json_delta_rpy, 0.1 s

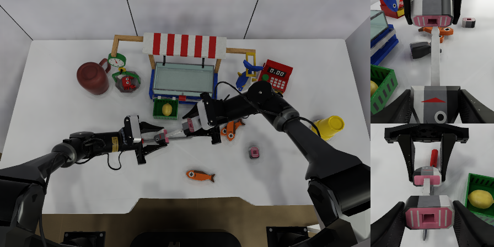R 330 -14 112, -13 80 -59, 98 19 4, 46. L 313 71 58, 18 -90 -40, -98 -19 -3, 46. Camera 127 2 757, 31 -1 -95, -2 -100 0

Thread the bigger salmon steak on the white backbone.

{"right": {"position": {"x": 0.1, "y": 0.3, "z": -0.3}, "grip": 0.40}, "left": {"position": {"x": -0.1, "y": 0.3, "z": -0.6}, "grip": 0.35}}
